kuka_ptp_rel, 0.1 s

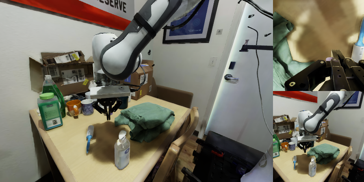R joints -2 21 18 -122 -16 142 58, 562 159 139, 4 -4 -100, 51 86 -2, 1. Camera 189 407 424, 61 -72 -33, -75 -66 5

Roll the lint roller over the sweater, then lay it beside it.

PTP_REL {A1 0.42, A2 0.65, A3 0.26, A4 0.94, A5 -0.03, A6 -0.48, A7 0.58}
GRIP(41.0)
